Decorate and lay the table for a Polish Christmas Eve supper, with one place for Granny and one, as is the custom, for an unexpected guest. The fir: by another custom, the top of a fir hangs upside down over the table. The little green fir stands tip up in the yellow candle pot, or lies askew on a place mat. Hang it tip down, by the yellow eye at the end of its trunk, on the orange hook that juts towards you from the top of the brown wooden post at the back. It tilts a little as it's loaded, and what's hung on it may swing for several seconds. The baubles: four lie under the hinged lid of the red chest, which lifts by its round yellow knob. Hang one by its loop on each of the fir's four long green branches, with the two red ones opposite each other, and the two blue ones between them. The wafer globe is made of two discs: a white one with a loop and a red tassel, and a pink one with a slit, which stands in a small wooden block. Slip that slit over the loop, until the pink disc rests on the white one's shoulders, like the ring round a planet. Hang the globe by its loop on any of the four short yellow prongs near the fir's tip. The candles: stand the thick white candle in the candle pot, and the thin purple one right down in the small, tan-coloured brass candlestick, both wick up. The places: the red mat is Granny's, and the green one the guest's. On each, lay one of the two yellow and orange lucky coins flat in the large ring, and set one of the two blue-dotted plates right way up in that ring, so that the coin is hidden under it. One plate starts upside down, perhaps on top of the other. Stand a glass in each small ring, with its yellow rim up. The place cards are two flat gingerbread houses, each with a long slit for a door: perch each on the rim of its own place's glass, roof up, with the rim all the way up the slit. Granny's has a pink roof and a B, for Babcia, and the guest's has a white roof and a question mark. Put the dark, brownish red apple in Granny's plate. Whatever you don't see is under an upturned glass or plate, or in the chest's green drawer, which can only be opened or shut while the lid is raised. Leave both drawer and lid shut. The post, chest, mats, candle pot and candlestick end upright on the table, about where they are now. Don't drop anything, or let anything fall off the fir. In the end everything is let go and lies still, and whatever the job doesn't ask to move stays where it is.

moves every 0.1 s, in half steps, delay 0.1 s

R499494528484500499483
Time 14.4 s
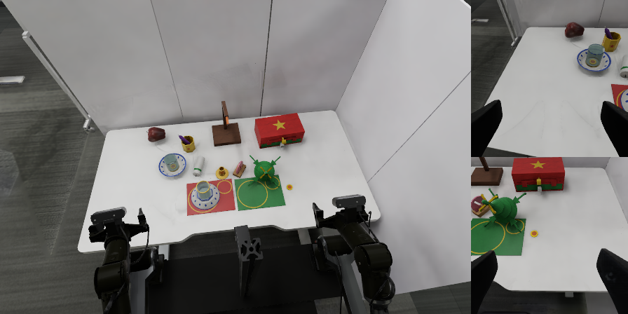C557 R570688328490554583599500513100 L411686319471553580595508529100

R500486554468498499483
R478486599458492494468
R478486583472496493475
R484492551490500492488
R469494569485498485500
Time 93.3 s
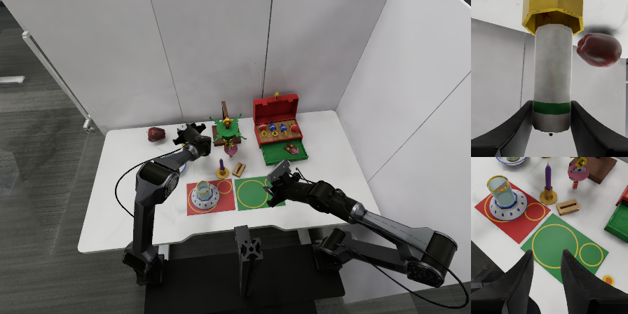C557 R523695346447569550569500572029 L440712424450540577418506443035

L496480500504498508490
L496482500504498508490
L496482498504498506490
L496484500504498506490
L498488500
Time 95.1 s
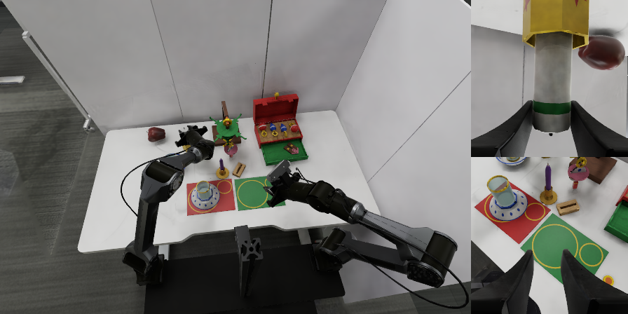C557 R523695346447569550569500572029 L441719425448536578418504443035

L498566496
L498546494
L498530494
L498518494
L498516494
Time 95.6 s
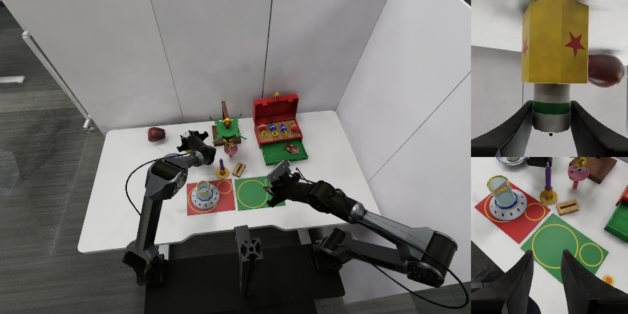C557 R523695346447569550569500572029 L441725425448536578418504443035

L498516494
L498516494
L498514494
L500512496
L500506498
L502504500
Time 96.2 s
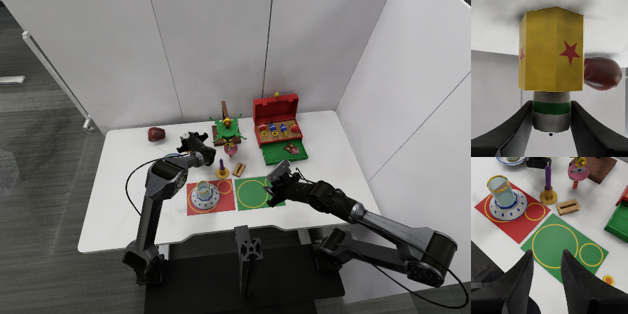C557 R523695346447569550569500572029 L440726425448536577418504443035

hold
hold
L502502500500500498516
L502502500500500498516
L502502500500500498513
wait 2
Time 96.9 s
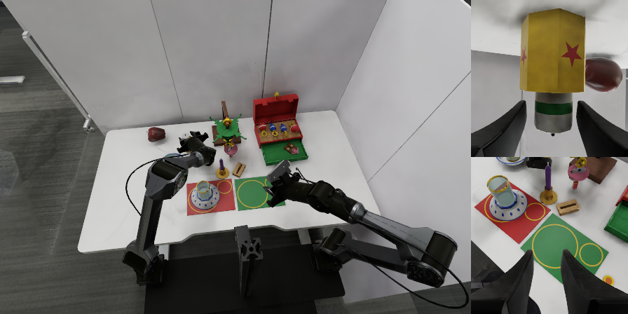C557 R523695346447569550569500572029 L441727425448537577418505443050

hold
R495494528498506498500 L511492484
R491488556496514496500 L521486469
R485482605494524496505 L524472447500496492500
R484480641492532494505 L521454433505488484500
R493496662490534494506 L487442425510470458500
R501510664488536493500 L457440422515456435500
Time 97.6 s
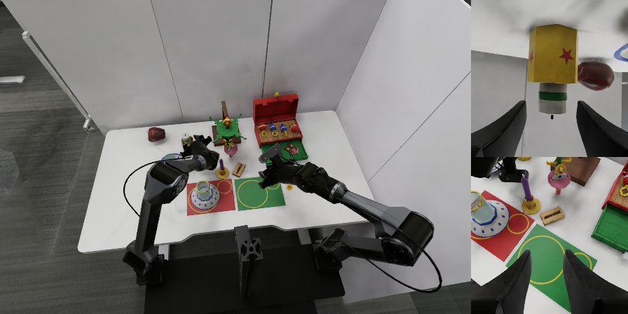C557 R520695367459574553580501561035 L446723415449541576420512441050

R517524663488534493505 L442444417518446421500
R525534657488534493500 L442450415518442415500
R541546652488532493500 L452458412518442415500
R549554646488530493500 L460462410518442413500
R562564639490530496505 L468466408520442413500
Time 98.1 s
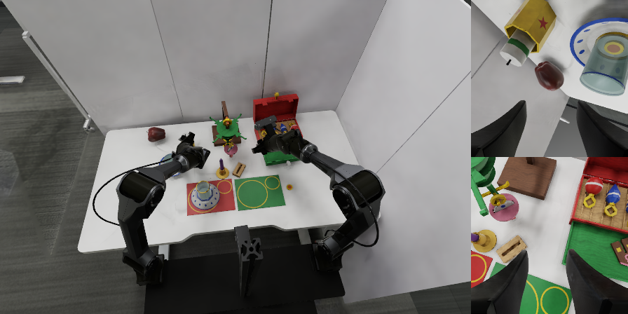C557 R524705401475581554592501540039 L436712398452561562467553422050

R568570633490530496505 L472468409520440415500
R575576621490528496500 L478468411520440415500
R579578612490526496500 L482468411520438415500
R568560581492520496500 L489472427519448427500
R556542557494516498500 L495478442517456439500
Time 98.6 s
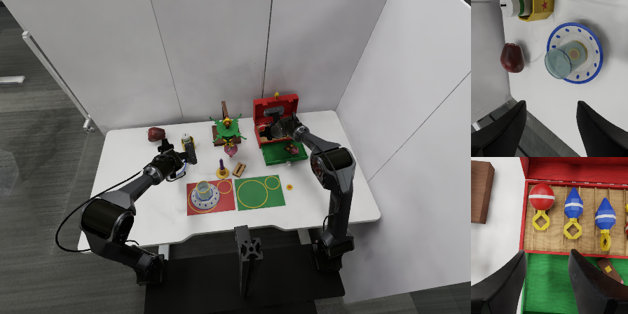C557 R538723425488585551598501522043 L431705379467577554533563430050

R531516529498508498500 L500486466510474462500
R515498515 L501492486507486480500
R508490506 L500494496504494490500
R506488506 L500494500504496494500
R508488506 L500492500504498494500
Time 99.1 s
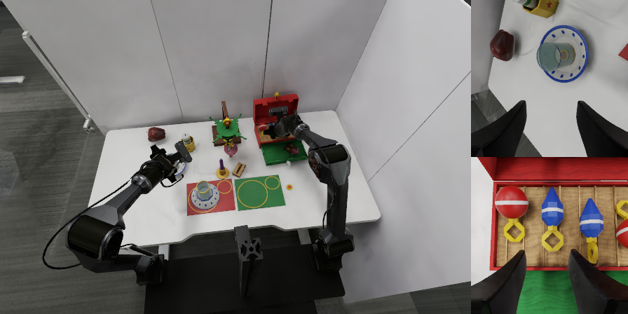C557 R541726428490586550598501519043 L430704375472580553549560437050

R506490504 L500494500502498494500
R506494502 L500494500
R504496500
hold
hold
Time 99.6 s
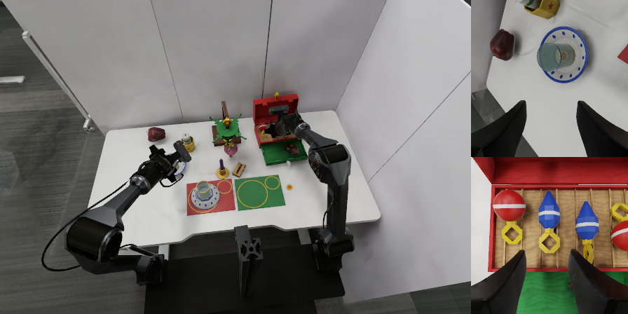C557 R542725429490586550598500518043 L430704375473580553551559438050

hold
hold
R500506508
R499514514
R499524520
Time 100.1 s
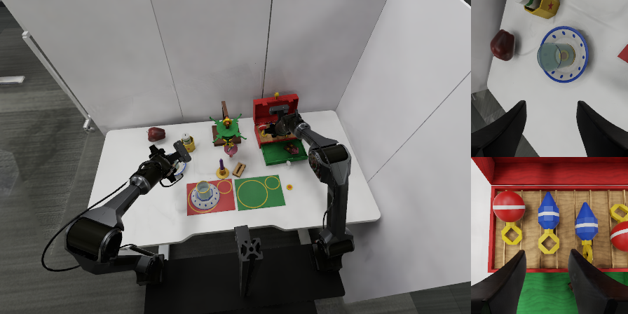C557 R542725430490586551598500518043 L430704375473580554551559437050

R499534520
R497538518
R495534518
R495528518
R495524516
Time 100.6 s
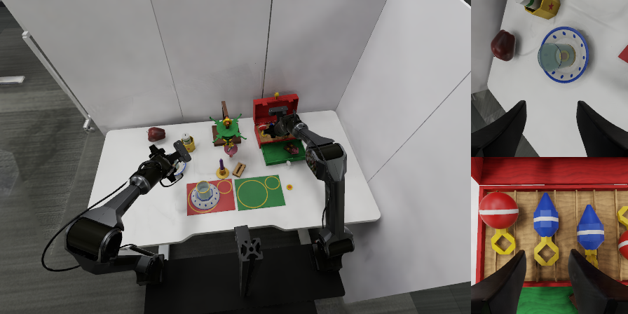C557 R542731432491587549598500518043 L430703375473580554551559437050

R495520514
R496518510
R496512508
R496508508
R496506506
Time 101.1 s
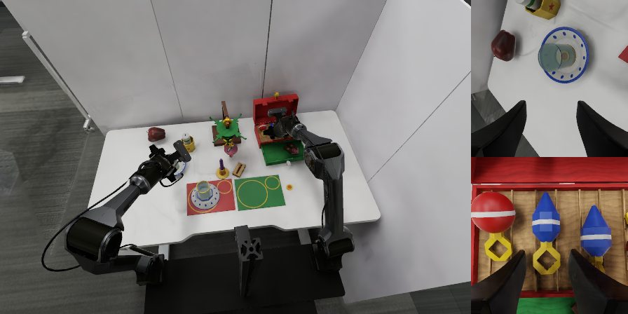C557 R542734433491586549598500518043 L430703375473580554551559438050

R498506506
R498504506
R498506506
R498504504
R498502502
hold
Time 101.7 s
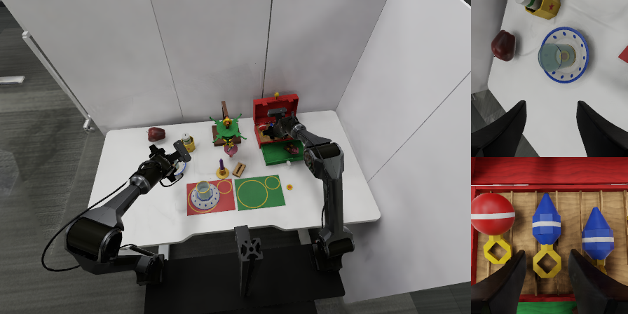C557 R542735434490586550598501518043 L430703375473580554551559438050

hold
hold
hold
R500500500500502500460
R500500500500502500460
R500500500500502500472
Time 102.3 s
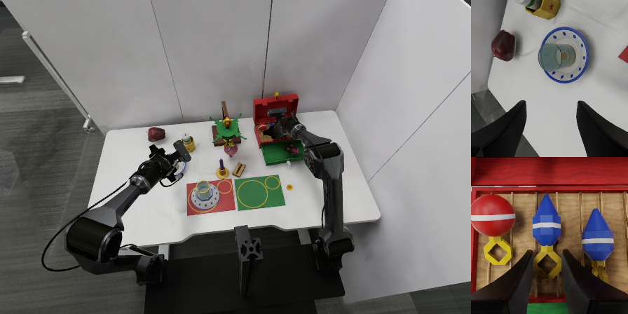C557 R542734434491586551598500518025 L430703375473580554551559438050

R498500500500500500476
R498500500500500500476
R498500500500500500476
R498480498 L517484485510498494500
R500458496 L535468472521496489500
R512430462503488482490 L557444438539494470500
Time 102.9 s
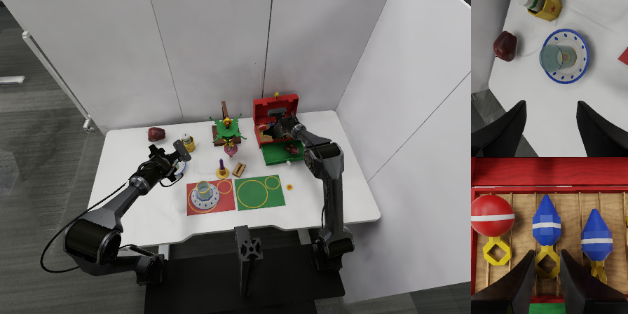C557 R542734434491586550598500518025 L433700374475578558554561442050

R521406431508478466490 L570428411552494456500
R511404394512458450490 L567428399557496436500
R494418370513442443490 L557432400555498424500
R464436364513428441490 L540450408546504416500
R446446373514422445490 L534462415538508412500
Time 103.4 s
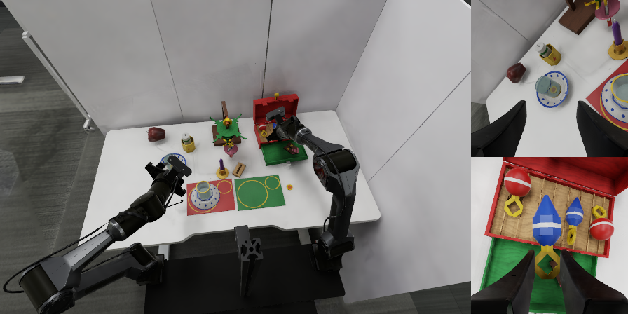C557 R543716414501583556585470544025 L446684354505554584580548464050

R425456387514418449490 L525476427526514411500
R417462394514416453490 L521482435520516411500
R406468404514414453490 L514492455511516430500
R402472410514414453490 L509496470506512448500
R396472417514416451490 L499502488503504476500
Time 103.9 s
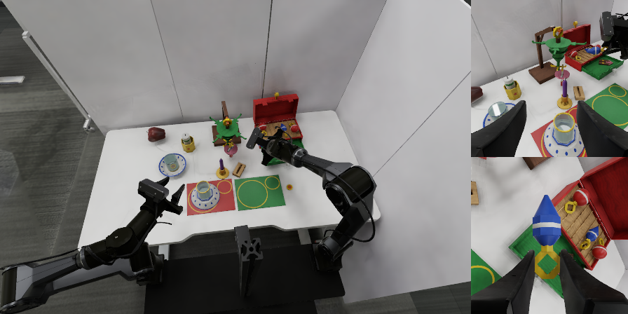C557 R524708393491577563532443576025 L450679341539528588591501459050

R393472423514418449490 L502506494500504492500
R389470433516420447490 L504508498
R380462447518422447490 L502508500
R365460466523428441490 L502508500
R357462480525432435490 L500510500
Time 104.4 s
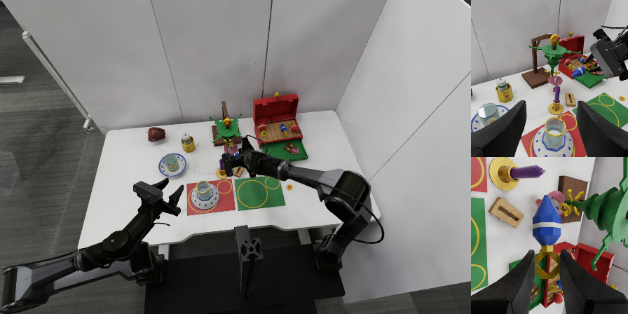C557 R498701380480575563466434567025 L450678340542526587590496457050

R361468510525446431490 L500510500
R368472538527458427490 L500508500
R414484552523478439490
R456496552516492451490
R491502532507500470490
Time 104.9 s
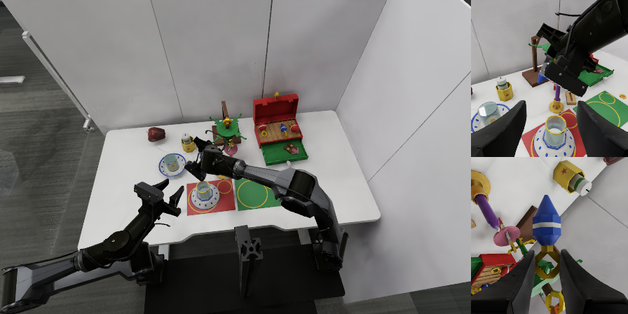C557 R472696387490570571425448540025 L450679340542526587590497457050

R505500514503502484490
R510498502500502492490
R510496500
R508498500
R508498500
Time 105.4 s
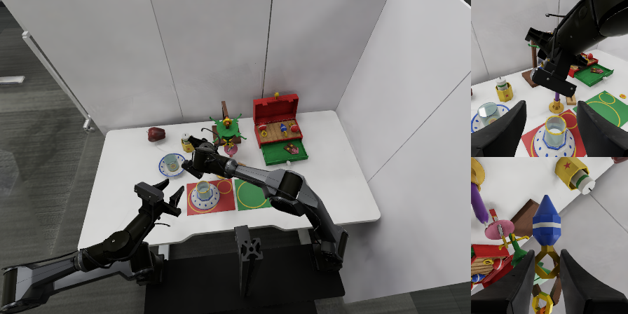C557 R471696389493569572422451539025 L450679340542526587590498457050

R508500500
R504500500
hold
hold
hold
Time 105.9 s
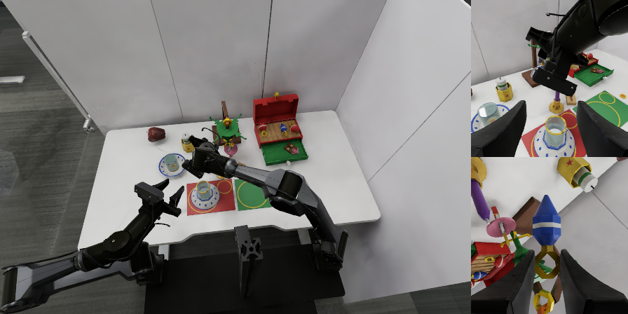C557 R472696389495569572422452540025 L450679340542526587590498457050

hold
R506500506
R513502515
R519502519
R525504523
R519502521498498502490
R515500519
